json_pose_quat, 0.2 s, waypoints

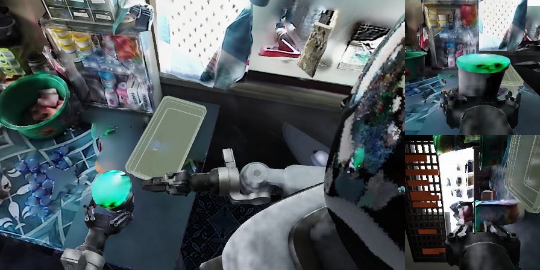R 337 191 143, 32 95 0, 0 0 -100, 28. L 379 271 71, 83 -52 -21, -53 -85 0, 90. Camera -10 168 873, 50 -20 -84, -36 -93 0
{"right": {"position": [0.337, 0.191, 0.143], "rotation": [0.699, -0.697, 0.114, -0.113], "gripper": 0.028}, "left": {"position": [0.379, 0.271, 0.071], "rotation": [0.173, 0.749, -0.214, 0.603], "gripper": 0.090}}

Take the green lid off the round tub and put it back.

{"right": {"position": [0.338, 0.212, 0.142], "rotation": [0.700, -0.696, 0.114, -0.113], "gripper": 0.027}, "left": {"gripper": 0.048}}
